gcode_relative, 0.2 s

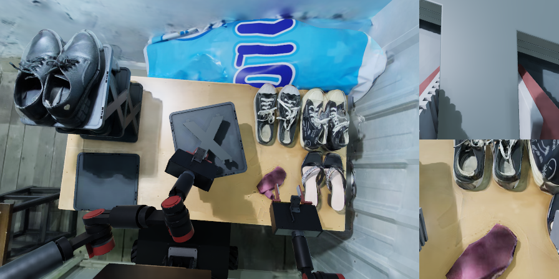R 310 -400 194, 78 1 -63, 0 -100 -1, 70. L 411 -91 216, 46 -17 -87, -36 -93 0, 32. Camera 374 -120 1038, 11 0 -99, 7 -100 0

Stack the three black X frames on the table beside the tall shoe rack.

T2 G91 G1 X-0.3 Y0.1 Z6.4 A0.0 B0.1 C-0.1 S0.0
